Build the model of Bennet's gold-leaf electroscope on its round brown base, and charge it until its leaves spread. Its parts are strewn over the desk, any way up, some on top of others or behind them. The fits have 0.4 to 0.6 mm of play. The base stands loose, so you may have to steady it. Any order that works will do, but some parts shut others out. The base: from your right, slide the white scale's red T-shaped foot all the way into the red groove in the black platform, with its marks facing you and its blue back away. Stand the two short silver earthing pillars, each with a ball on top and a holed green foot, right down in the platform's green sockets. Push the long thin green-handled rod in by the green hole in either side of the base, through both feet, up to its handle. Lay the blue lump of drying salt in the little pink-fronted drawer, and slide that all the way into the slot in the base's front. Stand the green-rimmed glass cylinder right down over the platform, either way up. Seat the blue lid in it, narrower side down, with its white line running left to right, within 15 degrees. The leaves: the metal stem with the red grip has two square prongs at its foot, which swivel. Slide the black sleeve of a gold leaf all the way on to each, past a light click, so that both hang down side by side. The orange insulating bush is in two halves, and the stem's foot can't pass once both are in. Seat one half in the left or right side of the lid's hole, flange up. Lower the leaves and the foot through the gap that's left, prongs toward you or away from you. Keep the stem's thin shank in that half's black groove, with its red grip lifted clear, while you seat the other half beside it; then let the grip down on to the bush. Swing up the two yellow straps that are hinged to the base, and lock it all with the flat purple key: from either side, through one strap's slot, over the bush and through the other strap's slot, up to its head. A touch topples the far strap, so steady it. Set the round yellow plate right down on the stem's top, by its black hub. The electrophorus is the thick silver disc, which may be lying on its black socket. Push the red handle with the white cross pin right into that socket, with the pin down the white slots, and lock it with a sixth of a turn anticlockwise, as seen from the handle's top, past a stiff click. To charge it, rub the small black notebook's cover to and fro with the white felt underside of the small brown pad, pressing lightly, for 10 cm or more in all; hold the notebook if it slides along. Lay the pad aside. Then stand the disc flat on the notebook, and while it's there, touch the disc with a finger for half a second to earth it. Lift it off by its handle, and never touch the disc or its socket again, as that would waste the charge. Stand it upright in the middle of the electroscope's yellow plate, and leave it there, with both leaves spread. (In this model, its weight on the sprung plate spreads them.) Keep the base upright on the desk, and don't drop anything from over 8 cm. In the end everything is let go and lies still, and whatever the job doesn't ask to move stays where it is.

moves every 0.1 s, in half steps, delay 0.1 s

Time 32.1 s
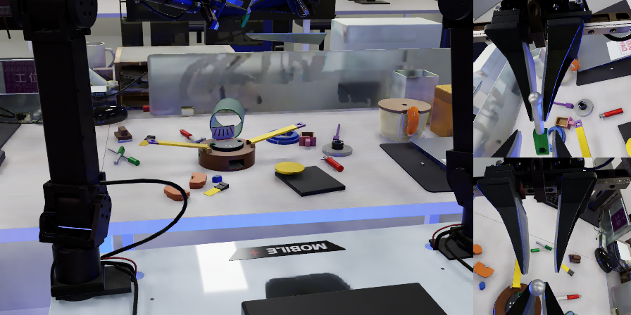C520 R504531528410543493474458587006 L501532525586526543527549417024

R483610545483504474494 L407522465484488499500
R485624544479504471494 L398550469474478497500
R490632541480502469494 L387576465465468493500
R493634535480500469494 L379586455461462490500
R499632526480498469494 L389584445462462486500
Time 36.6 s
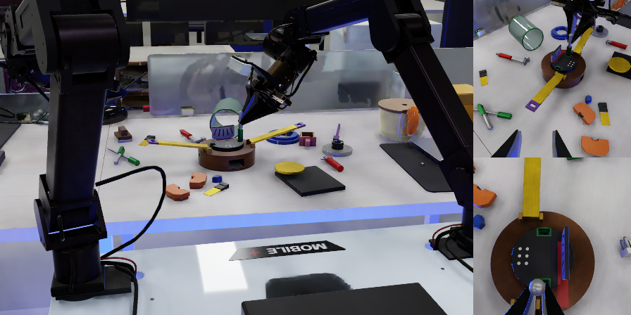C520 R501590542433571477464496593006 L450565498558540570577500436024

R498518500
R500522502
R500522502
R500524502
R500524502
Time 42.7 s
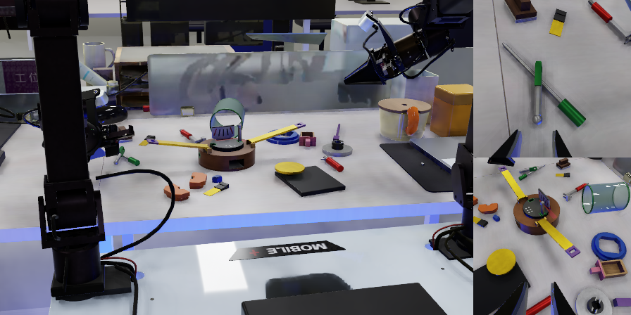C520 R554565532414546525527498596018 L438603528524555580596475488024

R544492444506526522500 L494500501
R520496471503512513500 L496500501
R506494491500504508500
R500492502
R500492502
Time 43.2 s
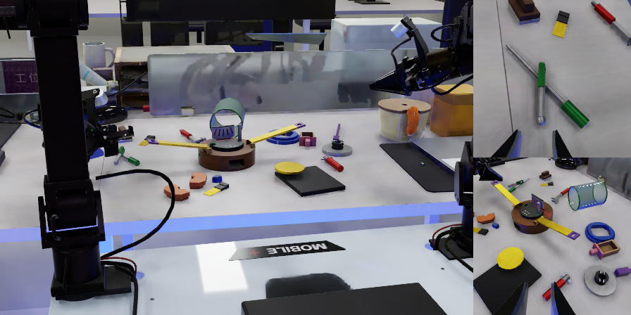C520 R563565522415536539542500591018 L437603529523555581596476489024

R498494500
R498492500
R498494500
hold
hold
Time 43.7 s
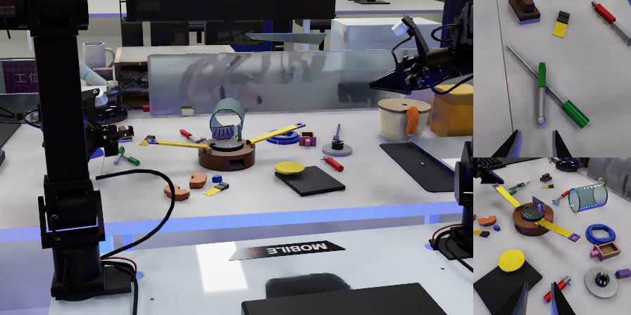C520 R562564522415535539542501591018 L437603529523555581596476489024

hold
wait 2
L502504509
L505510517498500498500
L507514526
L505512527
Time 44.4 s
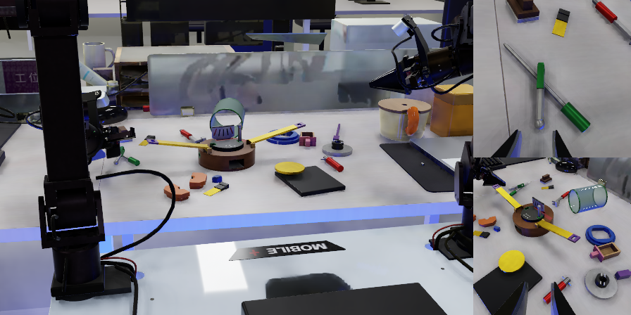C520 R562564522415535539542501591018 L438605530523555580596475489024

L505510524
L503504517
L501504515
L501504515500500498500
L503506515
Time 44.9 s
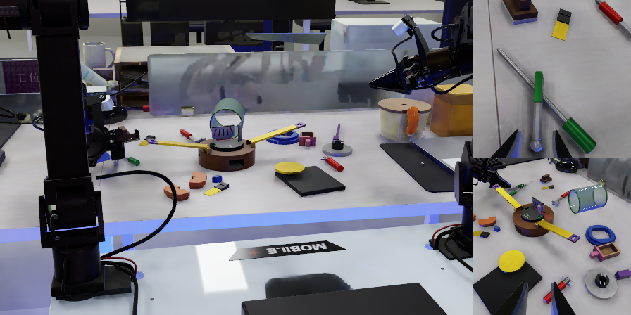C520 R562564522415535539542501591018 L439607534523555580596475489024

L503504513
L503504513
L501504515
L500502510
L499500506
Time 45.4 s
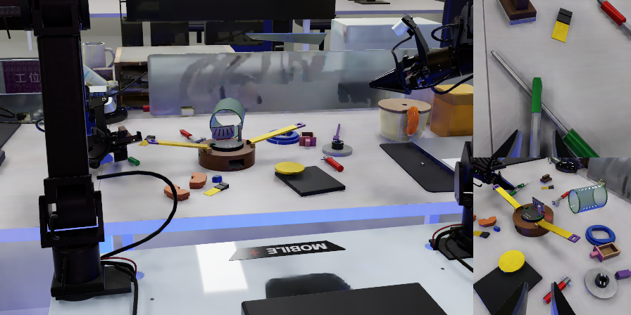C520 R562564522415535539542501591018 L440609537524555580596474489024

hold
hold
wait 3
L500498500502500500476
L500498500502500500476
L500500500500500500489
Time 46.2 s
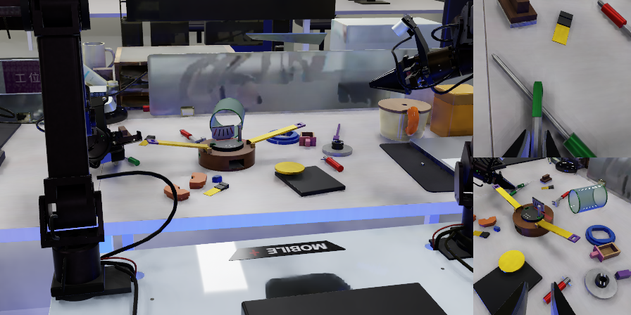C520 R562564522415535539542501591018 L440609538524555580596474489009

L500502498500500500495
L500502498500500500495
L500500498500500500495
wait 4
L500492500
L500484500
L504454503499502504495
L506428509500506510495
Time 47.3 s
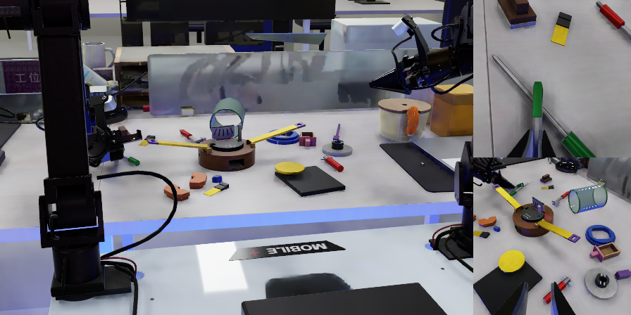C520 R562564522415535539542501591018 L440607537524555580596474489006

L515410515501514525495
L521414517498520538495
L534414511496530552495
L540412506496536562495
L550440504494548578495
